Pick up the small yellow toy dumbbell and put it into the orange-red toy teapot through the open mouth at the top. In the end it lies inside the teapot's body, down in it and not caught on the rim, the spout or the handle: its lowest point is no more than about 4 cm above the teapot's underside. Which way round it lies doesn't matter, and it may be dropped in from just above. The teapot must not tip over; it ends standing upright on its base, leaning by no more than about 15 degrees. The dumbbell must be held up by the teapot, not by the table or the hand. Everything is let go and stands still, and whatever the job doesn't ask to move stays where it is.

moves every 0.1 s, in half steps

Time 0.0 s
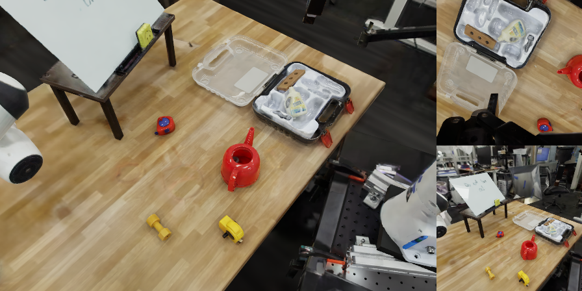C554 R549599406499598520479519404085e639521313

R483506479504484495477
R468514459510470492477
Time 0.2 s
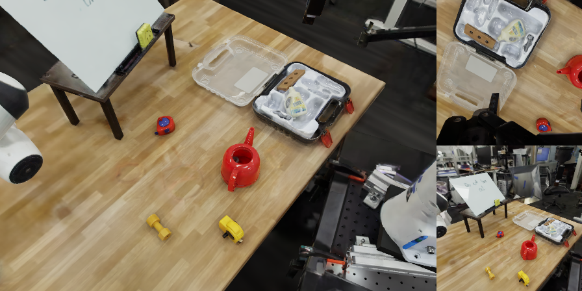C554 R548599405499598520481520404078e639521313

R453522439515456487479
R448528431517450486489
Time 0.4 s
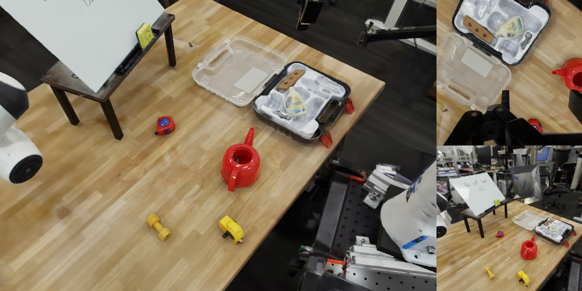C554 R544601400500597523492523403062e639521314

R466520448514462489500
R470520449513462490500
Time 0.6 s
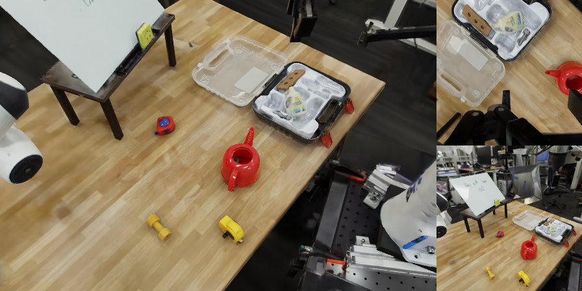C554 R540603396501597526502526403062e639521314

R471522448515460491500
R477518454514466493500
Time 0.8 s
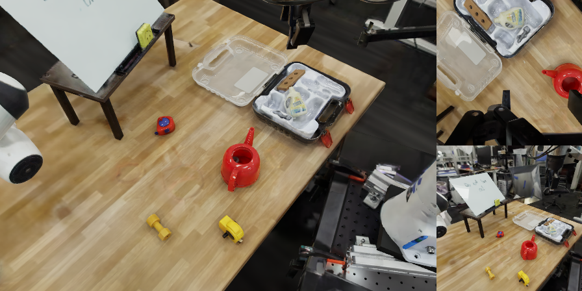C554 R537605392500596528511528405062e639521314

R472524446515464491500
R467526441515460491500
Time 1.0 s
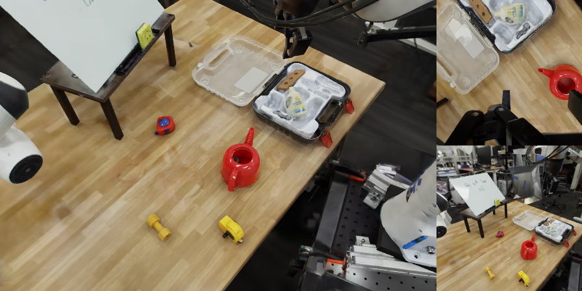C554 R534607388500595531520530407062e639521314

R472522450513464490500
R470528445513464490500
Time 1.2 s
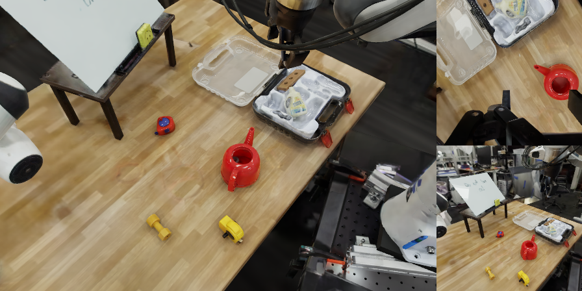C554 R532609383499594534528532410062e639521314

R466532443513462490500
R467530450513464490500
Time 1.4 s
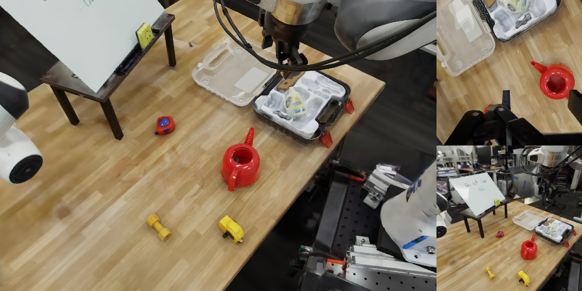C554 R530611380498594535535534412062e639521315

R463536446513462490500
R459540444514462489500
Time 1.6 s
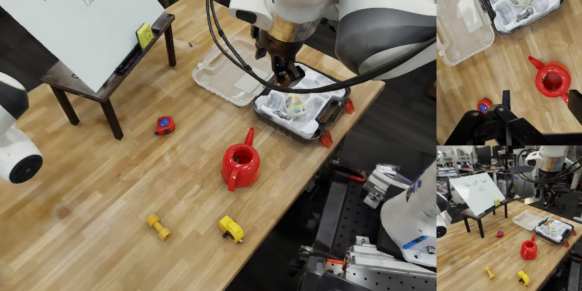C554 R526614374497592538545536418062e638521315

R461538450514464489500
R460542447514464489500
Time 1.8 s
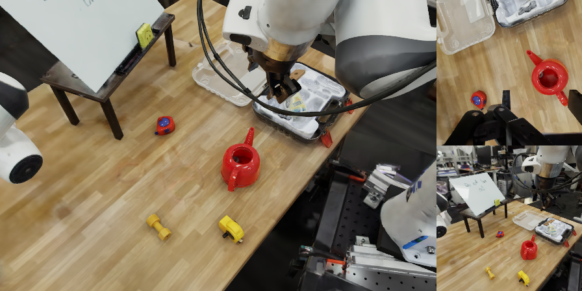C554 R523617370496591541553537423062e636520316

R457544445514462489500
R459542449513464490500
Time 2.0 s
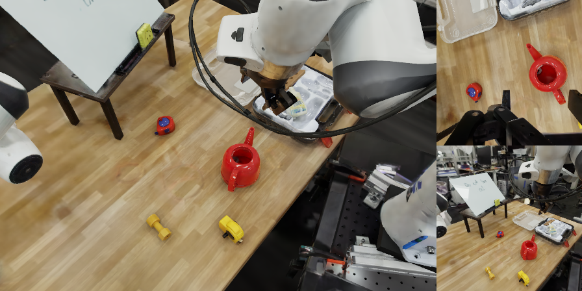C554 R520620365494590543560538429062e633519316

R458544446514464489500
R457548444514462489500
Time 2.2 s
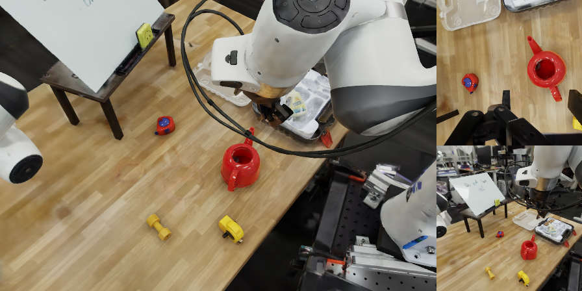C554 R517623361492589545567538436062e630518317

R458544448511464490500
R457548445511464490500
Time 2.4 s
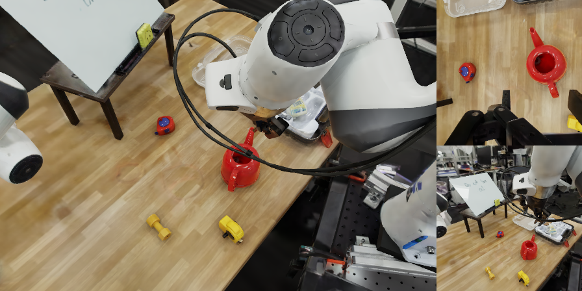C554 R514627357490588547573538444062e627518317

R455550445512464488500
R457546450513466490500
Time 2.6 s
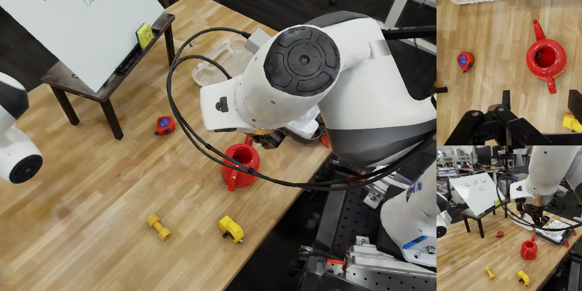C554 R512631352488587548579537452062e623517317

R451550447513466490500
R446550445513464490500
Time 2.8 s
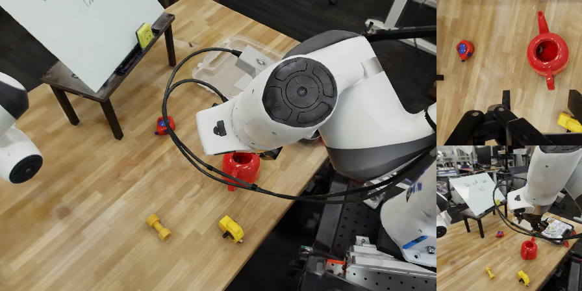C554 R509635348486586550584536461062e619517318

R448546450513468490500
R444550449511468490500
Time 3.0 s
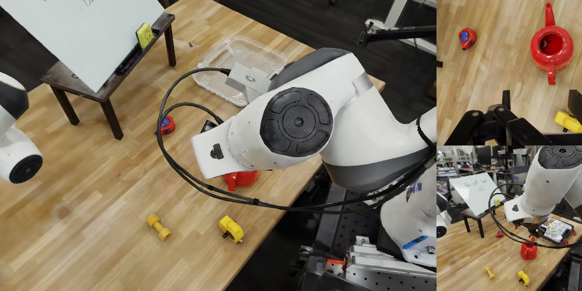C554 R506638344484584551589535469062e614517318

R441554445513466490500
R445550451510468492500
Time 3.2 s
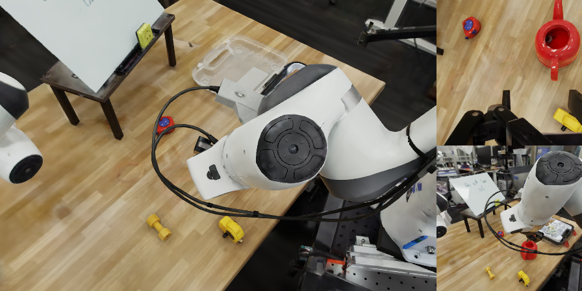C554 R503642341482583552592533479062e608517318

R444556449510466492500
R442558448510464492500
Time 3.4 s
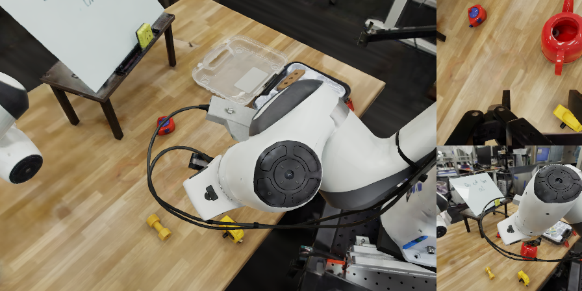C554 R500646337479582553594532488062e603517319

R447550457510470493500
R446556454510468492500
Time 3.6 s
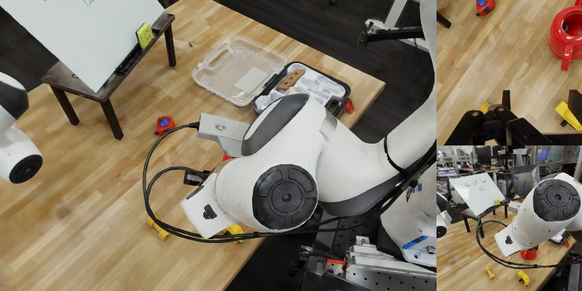C554 R498650334477582553596529497062e597518320

R442560452511464490500
R448552459510470493500
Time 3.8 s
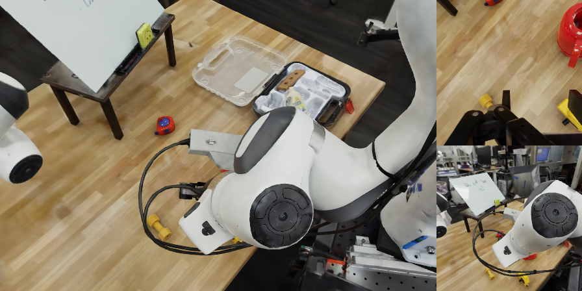C554 R495654331474581553596527506062e592519320

R446558458510466492500
R444564458513462490500
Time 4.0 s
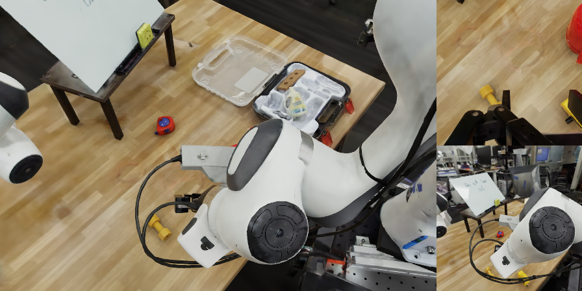C554 R492658328471580553596524515062e586521321

R454550466510470493500
R453558468510466492500
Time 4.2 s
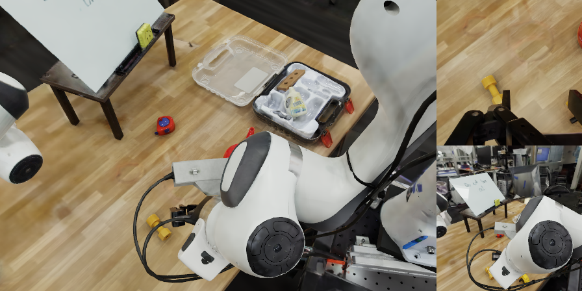C554 R489662325469579552595521524062e581523321

R449562468513462490500
R446570469516454489500
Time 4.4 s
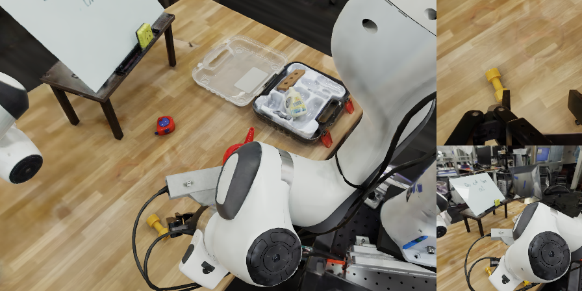C554 R487666323465579551592519534062e576525322

R447576472516452488500
R455558482514464489500
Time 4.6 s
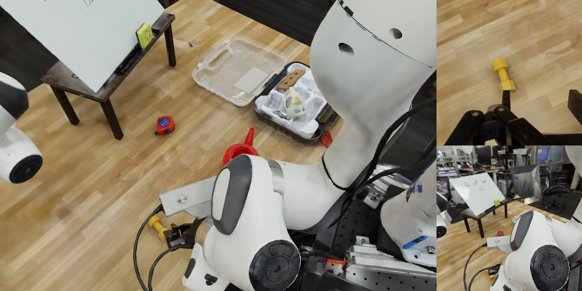C554 R485670321462578550589516543062e572527322

R460554491511468490500
R460544497513468490500
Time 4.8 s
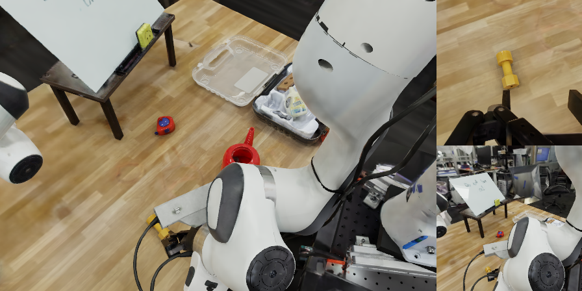C554 R482675320460578549585511552062e567531323

R462540501512468492500
R470532499510476493500
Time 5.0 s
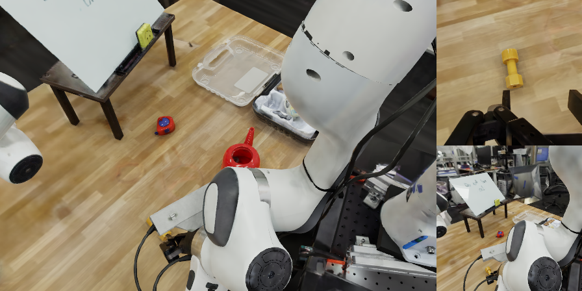C554 R481678320458577548581508558062e564533323

R475530502507478494500
R478524501507480494500
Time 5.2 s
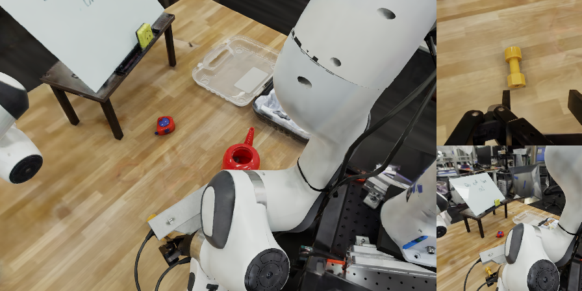C554 R480680320457577547579506562062e562534323

R479522502507480494500
R479522502504482495500
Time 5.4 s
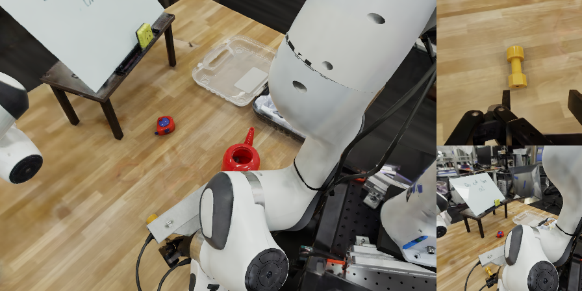C554 R479682321456577547576504565062e561535324

R479522502504482495500
R481522503504482495500
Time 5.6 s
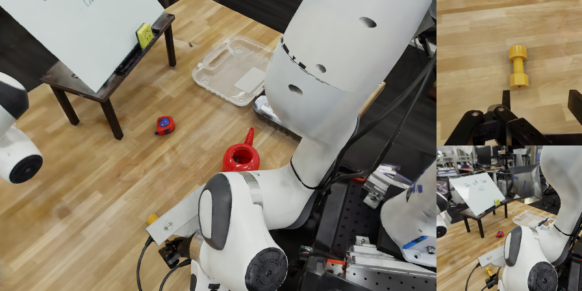C554 R478683321455576546574502567062e560536324

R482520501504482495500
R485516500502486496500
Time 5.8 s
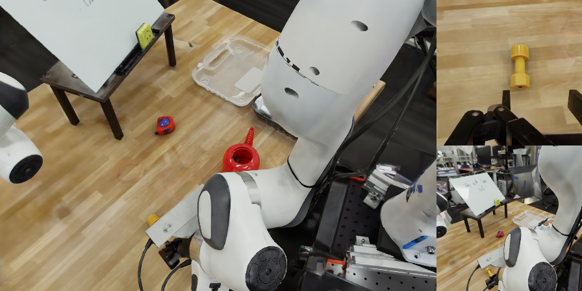C554 R478684321455576546572501569062e559537324

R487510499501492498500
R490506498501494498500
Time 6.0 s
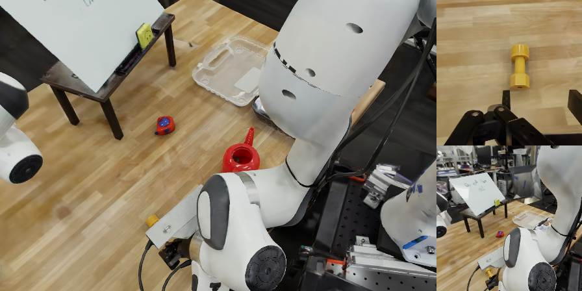C554 R477685321454576545571500571062e558537324

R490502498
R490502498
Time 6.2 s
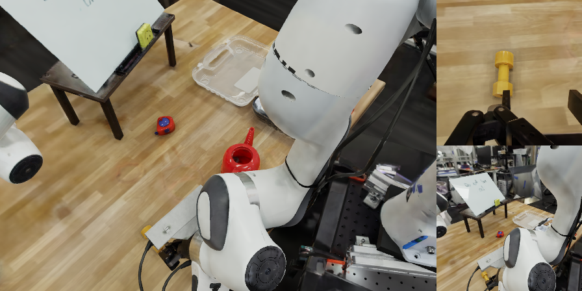C554 R477685321454576545570500571062e558537324

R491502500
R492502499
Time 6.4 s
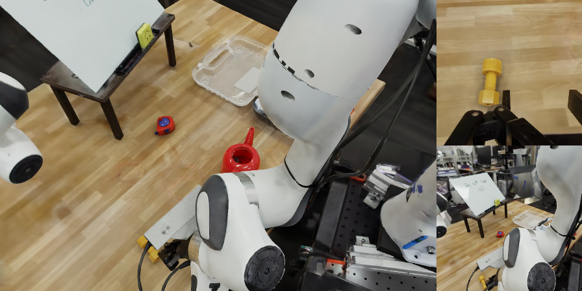C554 R476685321454576545570500572062e558538324

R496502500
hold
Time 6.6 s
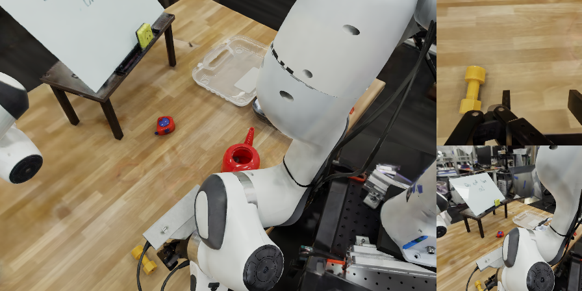C554 R476685321454577545569500572062e558538324

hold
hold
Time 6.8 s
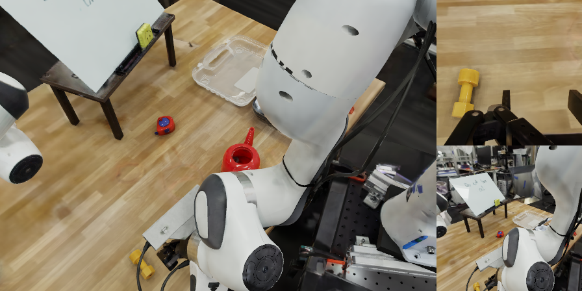C554 R476685321454577545569500572062e558538324

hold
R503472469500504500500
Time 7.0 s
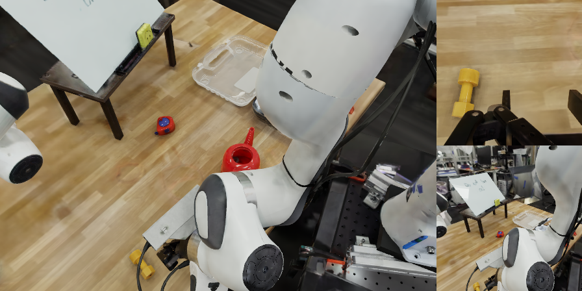C554 R476685321454577545569500572062e558538324

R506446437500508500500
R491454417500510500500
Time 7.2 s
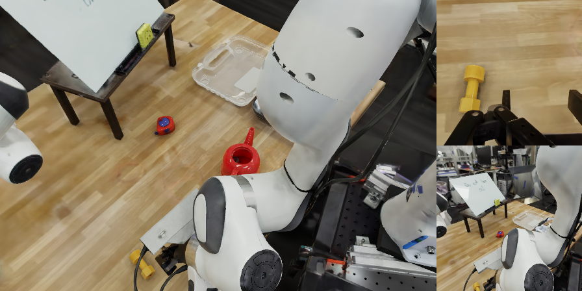C554 R476684316455578544570500571062e558537322

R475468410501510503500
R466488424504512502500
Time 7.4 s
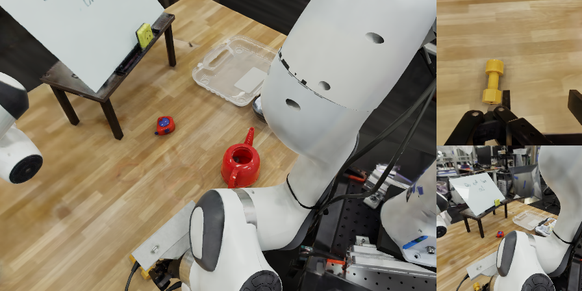C554 R473681309454577544571502571062e559537320

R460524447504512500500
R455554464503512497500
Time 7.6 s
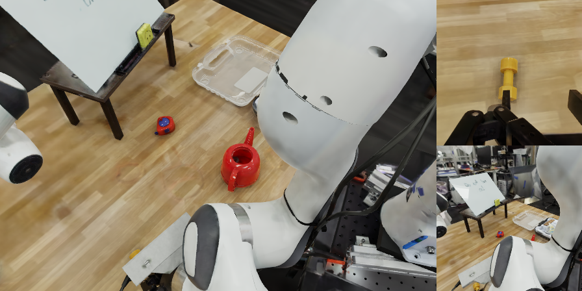C554 R470681304454576545572502570062e557539318

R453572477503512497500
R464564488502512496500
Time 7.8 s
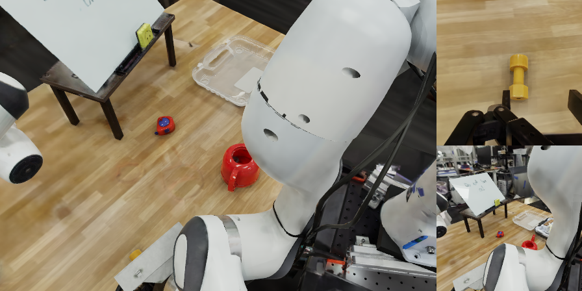C554 R467685302455577546572502569062e553543317

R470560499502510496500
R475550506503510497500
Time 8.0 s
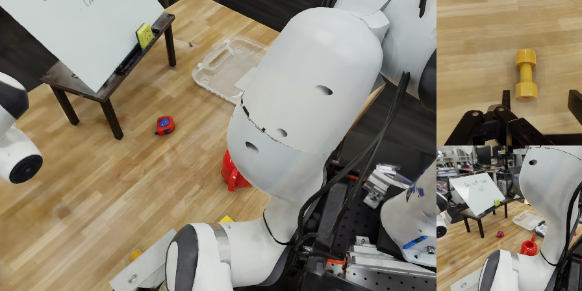C554 R464690302456577546573502568062e549548317

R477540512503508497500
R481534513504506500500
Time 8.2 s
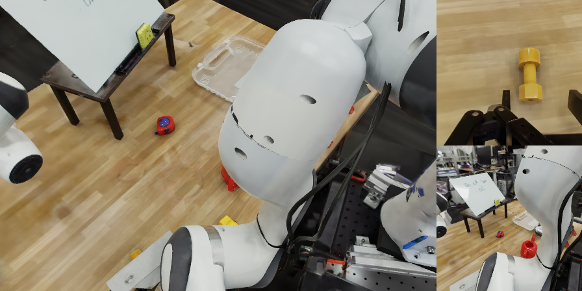C554 R463693302457578546574501567062e547550317

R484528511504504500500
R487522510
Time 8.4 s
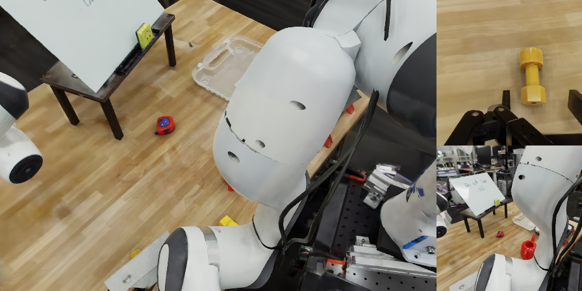C554 R462695303457578546574501567062e546552317

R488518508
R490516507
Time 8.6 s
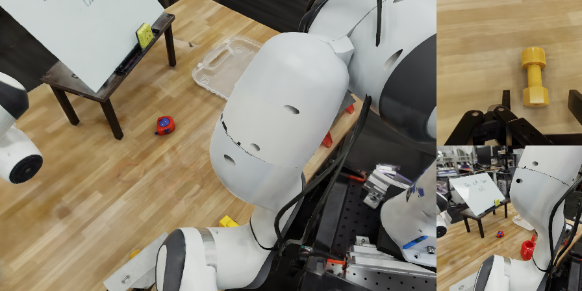C554 R461697303457578547574501567062e545554317

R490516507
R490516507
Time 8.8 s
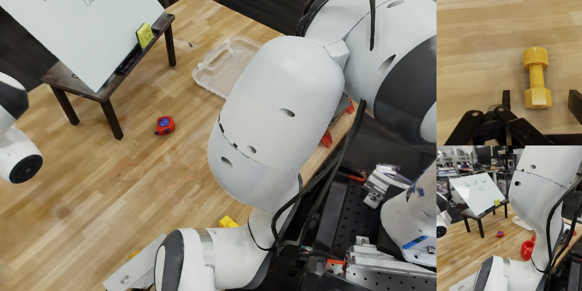C554 R460698303457577547574501567062e544555317

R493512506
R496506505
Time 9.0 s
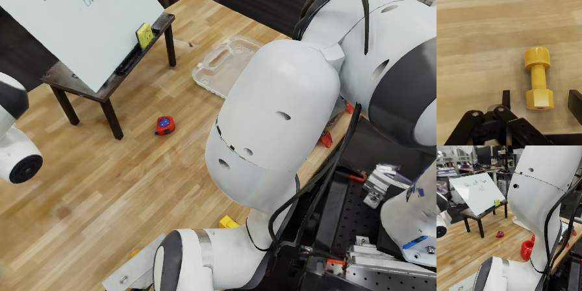C554 R460699304457577547574501567062e543556317

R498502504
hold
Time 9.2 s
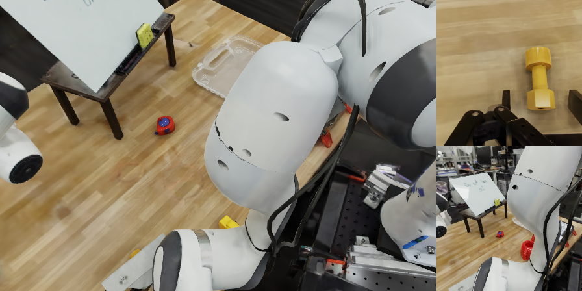C554 R459699304457577547574501567062e543556317

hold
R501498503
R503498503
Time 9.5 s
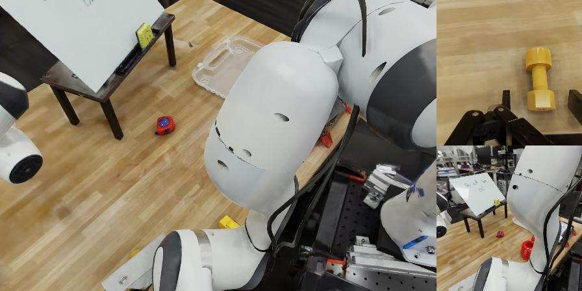C554 R459699304457577547574500567062e543556317

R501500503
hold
